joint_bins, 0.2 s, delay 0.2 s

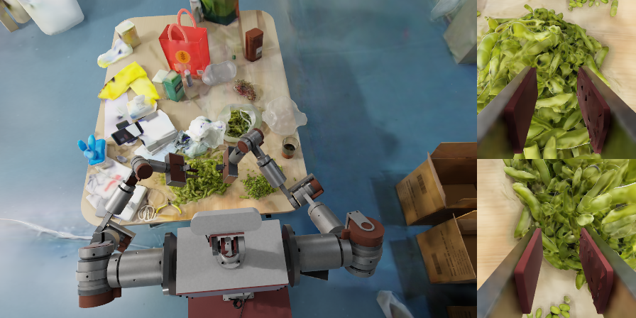R joints 145 -101 -120 -68 38 105 -44, 457 26 110, 2 36 -93, 100 -6 0, 25. L joints -109 -73 125 -109 -57 78 39, 474 158 111, 7 -73 -68, -100 -10 0, 26. Camera -122 -26 1369, 46 -2 -89, -8 -100 -2

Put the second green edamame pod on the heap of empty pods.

112 143 126 95 129 139 142 76 135 112 133 128 142 125 125 75
